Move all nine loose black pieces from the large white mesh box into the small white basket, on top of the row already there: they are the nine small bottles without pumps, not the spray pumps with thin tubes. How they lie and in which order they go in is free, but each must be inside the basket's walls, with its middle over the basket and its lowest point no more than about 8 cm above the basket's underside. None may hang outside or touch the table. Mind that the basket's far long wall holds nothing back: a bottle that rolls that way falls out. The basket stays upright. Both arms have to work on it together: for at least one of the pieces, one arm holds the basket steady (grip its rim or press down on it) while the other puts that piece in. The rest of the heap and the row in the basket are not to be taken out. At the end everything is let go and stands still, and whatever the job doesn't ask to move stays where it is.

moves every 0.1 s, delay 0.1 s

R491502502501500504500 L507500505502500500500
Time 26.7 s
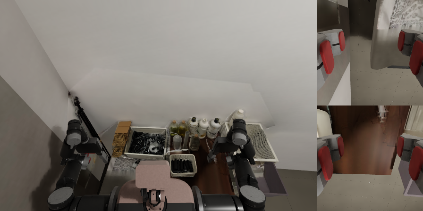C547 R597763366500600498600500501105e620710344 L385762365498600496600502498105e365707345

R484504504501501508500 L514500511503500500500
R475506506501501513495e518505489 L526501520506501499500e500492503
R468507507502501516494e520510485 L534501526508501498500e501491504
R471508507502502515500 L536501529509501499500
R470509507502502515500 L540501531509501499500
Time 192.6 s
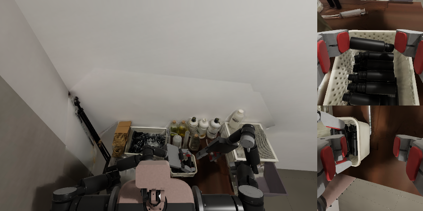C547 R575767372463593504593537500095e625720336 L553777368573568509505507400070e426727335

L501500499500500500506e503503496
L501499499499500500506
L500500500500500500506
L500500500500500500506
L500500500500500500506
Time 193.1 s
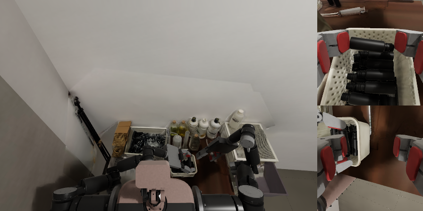C547 R575767372463593504593537500095e625720336 L553778368573568509505507400070e427728334

L500499500500500500506
L500501500500500500506
L500500500500500500506
L499500500500500500506
L500500500500500500520
L500500500500500500520
L500500500500500500507
hold
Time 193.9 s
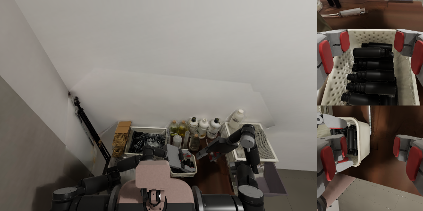C547 R575767372463593504593537500095e625720336 L553778368573568509505507400081e427728334

hold
hold
hold
hold
hold
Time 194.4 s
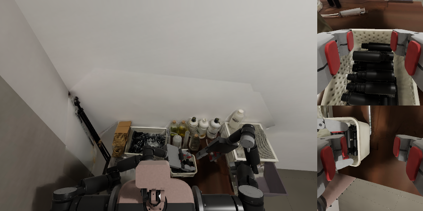C547 R575767372463593504593537500095e625720336 L553778368573568509505507400077e427728334

hold
hold
hold
hold
hold
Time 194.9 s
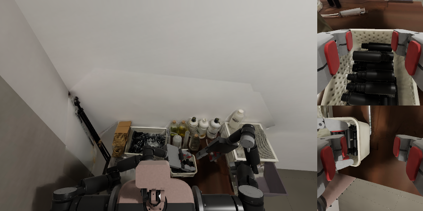C547 R575767372463593504593537500095e625720336 L553778368573568509505507400080e427728334

hold
L500500500500500500505
hold
hold
L500500500500500500505
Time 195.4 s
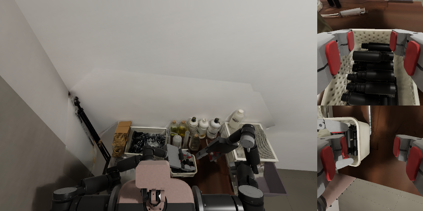C547 R575767372463593504593537500095e625720336 L553778368573568509505507400078e427728334

hold
hold
L500500500500500500505
hold
hold
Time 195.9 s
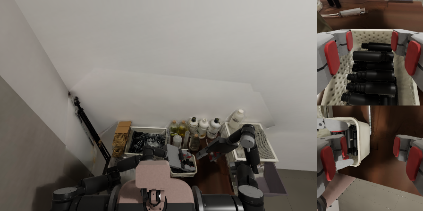C547 R575767372463593504593537500095e625720336 L553778368573568509505507400078e427728334

hold
hold
hold
hold
hold
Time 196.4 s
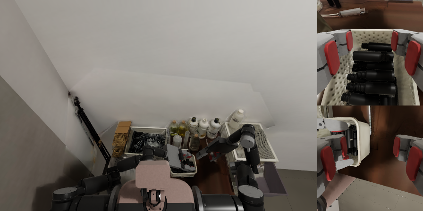C547 R575767372463593504593537500095e625720336 L553778368573568509505507400080e427728334

hold
hold
hold
hold
hold
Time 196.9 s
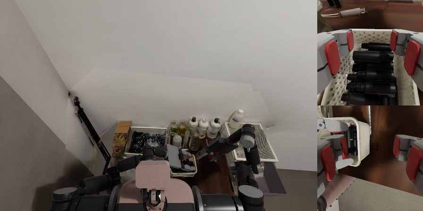C547 R575767372463593504593537500095e625720336 L553778368573568509505507400078e427728334

hold
hold
hold
hold
hold
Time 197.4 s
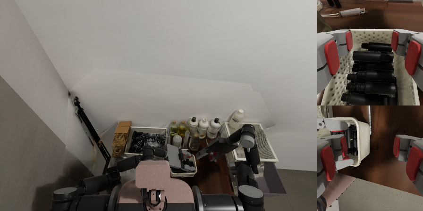C547 R575767372463593504593537500095e625720336 L553778368573568509505507400079e427728334

hold
hold
hold
L500499500500500500508
L500499500500500500512
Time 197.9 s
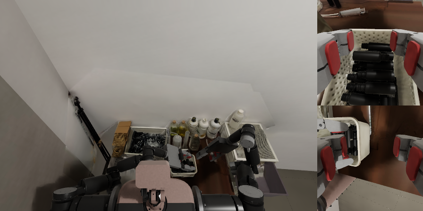C547 R575767372463593504593537500095e625720336 L553778368573568509505507400081e427728334

L492492500500500500505
L485485500501500501505
R490502504500501500484 L471485499495494504500
R480505507500501501484 L460485498489489506500
R473508508500500501472 L451486498485484508500
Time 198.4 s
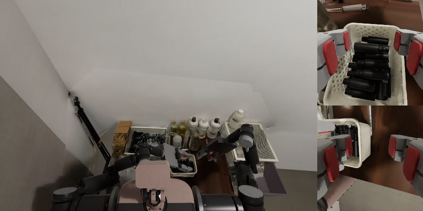C547 R573768373463593504593537499077e624721337 L544773367570571508511501401089e424728335

R469511509500500500472 L444487497482481509500
R476518506500500500493 L443487500481480509500
R485524503 L444488504481480509500
R492524501 L448491516486478507500e480484517
R495521499 L451494527490475504500e472490517
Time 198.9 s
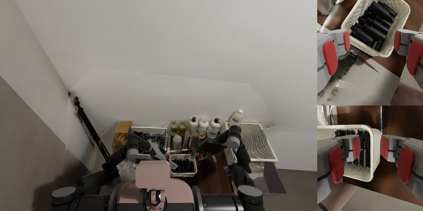C547 R562777376463593505593537498044e618726337 L514768367554584504548473416090e421723340

R497518499 L451501540494474504495
R497515499 L456503547496473503500
R499508500500500500480 L459503549496473502500
R500503500500500500482 L459504549496474502500e481491509
R500500500500500500487 L460504549496474502496e482487510
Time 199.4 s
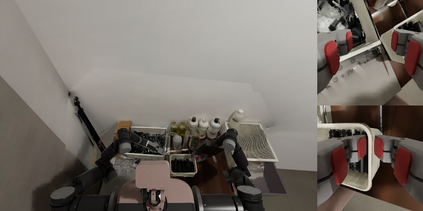C547 R560784376463593504593537498020e617731334 L490768389544588518583469453083e411719345

R500500500500500500492 L458503550496473503494
R499502500 L459503549496473502500
R499503500500500500506 L460503549496474502500
L459503549496474502495
R499499500 L459502549496473502494
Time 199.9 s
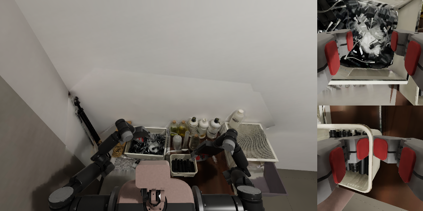C547 R560784377463593505593537498007e617731334 L468771416527592529596471502073e407710349

R499499499500500500505 L463506545496474502500
L466508540496475503500
L475516528498485501500
L482522519501494500500
L488530511502498500500
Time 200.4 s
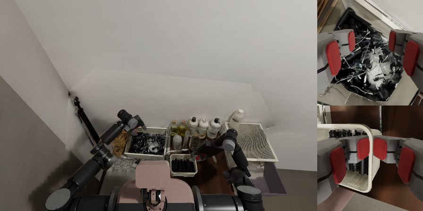C547 R560784377463593505593537498008e617731334 L452776437513594533589474539072e412694350

L492534506502499499500
L495528502e486524500
L496519501e489513500
L497509502
L499502500e497505500
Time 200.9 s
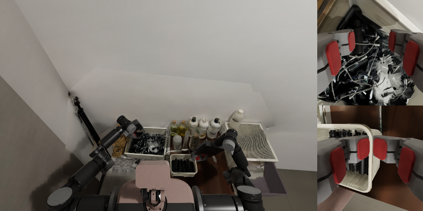C547 R560784377463593505593537498008e617731334 L449790439514593534588472540070e407704351

Le497505500
Le497505500
Le497505500
Le497504500
Le497505500
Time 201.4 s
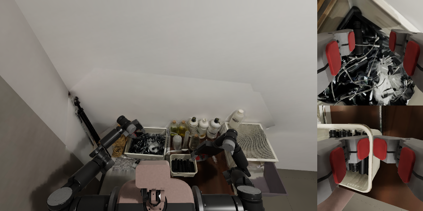C547 R560784377463593505593537498008e617731334 L449789439514593534588472539073e407704351

Le497505500
Le497505500
Le497505500
Le497505500
Le497504500
